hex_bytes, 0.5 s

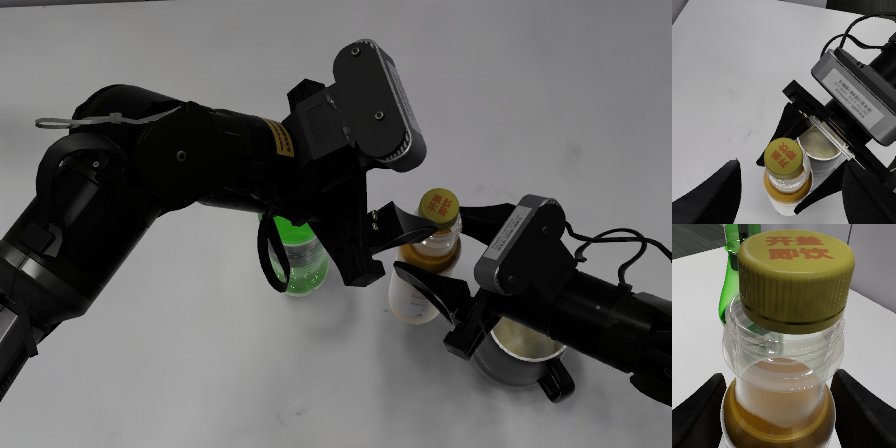R 77 737 282, -79 34 51, 55 1 84, 53. L 48 611 273, 69 70 18, 27 -2 -96, 55. Camera 940, 0 93 38, 100 0 0

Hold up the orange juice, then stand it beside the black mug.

7D07FF810800800800E288087FA7F17F680780B736
